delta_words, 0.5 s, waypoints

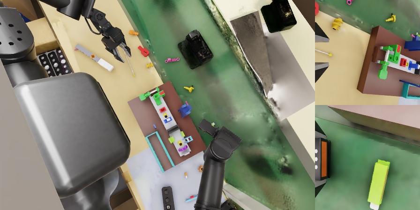R 314 954 -33, 20 97 -17, 65 0 76, 64. L -151 822 374, 42 79 -44, -72 0 -69, 33. Camera 973, 0 98 18, 100 0 0

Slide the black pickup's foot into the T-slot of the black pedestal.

R left 18 up 178 away 3 ccw 9 close 13 L right 0 tipaway 0 close 1
